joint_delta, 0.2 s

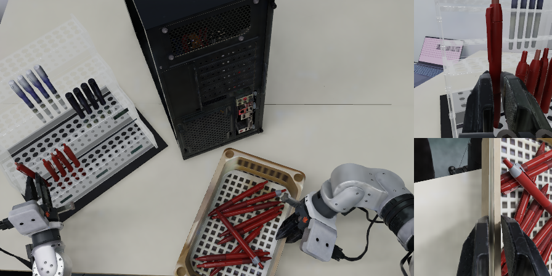R joints -69 -59 76 20 15 -63 63, 213 -76 76, -33 56 -76, 29 83 49, 9. L joints -5 74 -49 19 -83 -62 16, 299 404 127, 93 35 13, 35 -94 1, 8. Camera 20 3 868, 45 8 -89, 5 -100 -7

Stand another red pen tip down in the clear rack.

R500500500500500500500491 L491492491511512512501492
